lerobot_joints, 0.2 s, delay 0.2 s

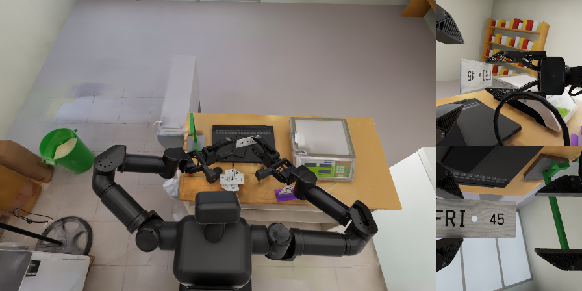R joints 101 -89 -87 -135 0 8 -4, 493 -176 198, 80 58 -19, 26 -5 96, 55. L joints 60 132 51 -134 19 15 20, 448 -68 219, 52 -84 -18, -26 5 -97, 82. Camera -115 -23 1255, 48 2 -88, 4 -100 0
{"right_j1.pos": 100.5, "right_j2.pos": -89.2, "right_j3.pos": -86.9, "right_j4.pos": -135.3, "right_j5.pos": 0.3, "right_j6.pos": 8.3, "right_j7.pos": -4.4, "right_grip.pos": 53, "left_j1.pos": 59.6, "left_j2.pos": 132.1, "left_j3.pos": 50.9, "left_j4.pos": -133.8, "left_j5.pos": 19.2, "left_j6.pos": 15.4, "left_j7.pos": 20.1, "left_grip.pos": 80}

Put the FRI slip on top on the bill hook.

{"right_j1.pos": 100.5, "right_j2.pos": -89.2, "right_j3.pos": -86.9, "right_j4.pos": -135.3, "right_j5.pos": 0.3, "right_j6.pos": 8.3, "right_j7.pos": -4.4, "right_grip.pos": 43, "left_j1.pos": 62.7, "left_j2.pos": 137.1, "left_j3.pos": 53.0, "left_j4.pos": -129.4, "left_j5.pos": 20.6, "left_j6.pos": 15.2, "left_j7.pos": 21.5, "left_grip.pos": 80}
